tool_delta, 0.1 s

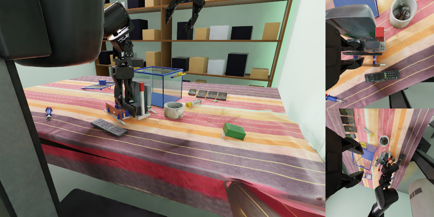R 45 -44 759, -54 81 23, -81 -57 13, 63. L -177 265 719, -5 100 -4, -76 -7 -64, 18. Camera 321, 0 38 93, 100 0 0

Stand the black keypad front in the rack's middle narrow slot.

R500500500500500500501 L500500486500500500540
